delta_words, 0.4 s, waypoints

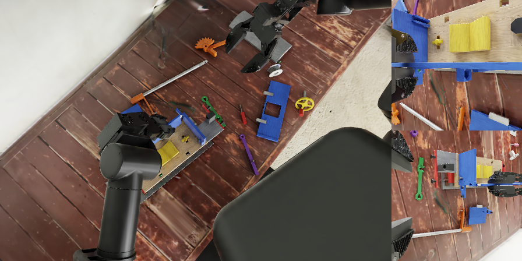R 121 722 426, -58 74 -34, -58 -9 81, 69. L -92 790 237, 40 86 33, -63 0 77, 6. Camera 953, 0 96 27, 100 0 0

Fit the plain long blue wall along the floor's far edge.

R right 0 tipnear 1 cw 1 open 1 L right 1 down 1 near 1 tipaway 0 close 6
